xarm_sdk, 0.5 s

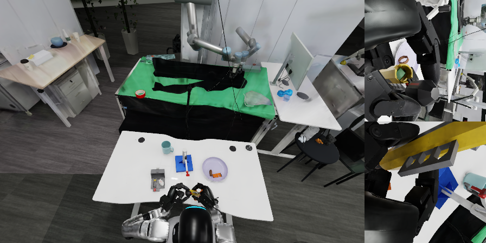R 222 -20 144, 4 91 -40, 99 3 16, 27, tips -9 67 131, -8 103 129, -48 45 62. L 187 15 251, 3 -99 13, -98 -5 -18, 27, tips 5 -71 131, 6 -103 130, -40 -46 63. Camera -86 56 1163, 66 2 -75, 5 -100 2
right.set_servo_cartesian([222.2, -20.3, 144.3, 158.1, -64.3, 111.6])
right.set_gripper_position(222)
right.move_thumb(-9.5, 66.7, 131.2)
right.move_index(-8.0, 103.3, 128.9)
right.move_middle(-47.7, 45.5, 62.4)
left.set_servo_cartesian([187.0, 15.4, 251.2, -54.9, -77.4, 147.1])
left.set_gripper_position(230)
left.move_thumb(5.3, -71.0, 131.0)
left.move_index(6.1, -102.7, 130.1)
left.move_middle(-40.1, -46.3, 63.0)

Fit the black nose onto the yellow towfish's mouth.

right.set_servo_cartesian([222.2, -20.5, 144.3, 158.2, -64.2, 111.6])
right.set_gripper_position(0)
right.move_thumb(-9.5, 67.0, 131.0)
right.move_index(-8.1, 103.6, 129.0)
left.set_servo_cartesian([197.7, 27.6, 242.8, -55.2, -77.2, 146.8])
left.set_gripper_position(0)
